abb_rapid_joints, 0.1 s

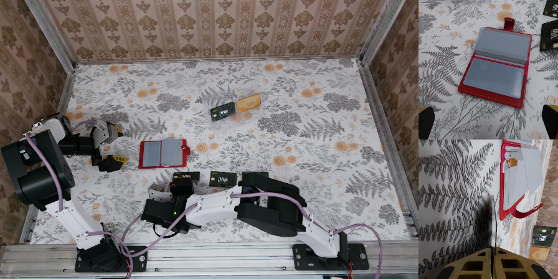R joints 79 128 81 -24 57 -22, 222 106 29, 85 2 -52, 52 0 85, 1. L joints 25 106 64 -57 56 101, 320 302 83, 26 -79 -56, -95 -31 0, 93. Camera -162 -1 947, 50 3 -86, 0 -100 -3
T_ROB_R: MoveAbsJ [78.9,127.7,81.2,-24.2,56.5,-22.1], vmax, fine, tool0;
T_ROB_R: g_MoveTo 0.7;
T_ROB_L: MoveAbsJ [24.7,105.9,64.4,-57.5,55.7,101.3], vmax, fine, tool0;
T_ROB_L: g_MoveTo 93.3;

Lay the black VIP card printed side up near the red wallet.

T_ROB_R: MoveAbsJ [79.1,128.5,81.5,-24.8,58.3,-20.9], vmax, fine, tool0;
T_ROB_R: g_MoveTo 0.0;
T_ROB_L: g_MoveTo 93.8;
